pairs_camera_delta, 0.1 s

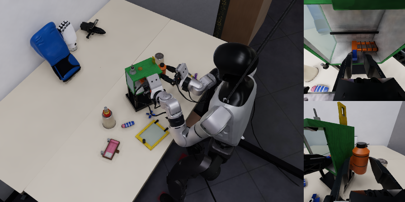R 51 -137 1398, -86 -46 22, 50 -71 50, 47. L -21 -69 1372, -45 -45 78, 87 -40 27, 24. Camera 1237, 0 -56 -83

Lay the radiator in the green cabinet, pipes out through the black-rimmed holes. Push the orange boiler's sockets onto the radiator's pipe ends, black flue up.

R: position x=+8 y=+4 z=-1 rotation rx=+0.1 ry=+0.1 rz=-0.6 grip=+1 | L: position x=+4 y=+9 z=-9 rotation rx=-0.1 ry=-1.0 rz=-0.7 grip=+1
